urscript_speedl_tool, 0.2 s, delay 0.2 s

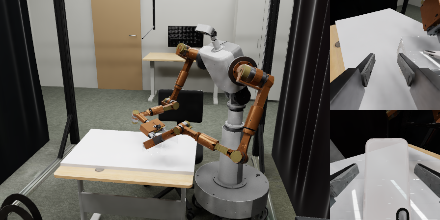R -8 823 1740, 69 36 -63, -67 0 -74, 84. L -107 800 1583, -62 57 54, 66 -1 75, 33. Camera 902, 0 34 94, 100 0 0

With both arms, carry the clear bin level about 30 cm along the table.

speedl(in_tool([0.047, -0.011, -0.096, -0.20, -0.10, 0.19]), a=5) # right
rq_move(0) # right
speedl(in_tool([-0.002, 0.010, 0.003, 0.00, 0.00, 0.00]), a=5) # left
rq_move(157) # left
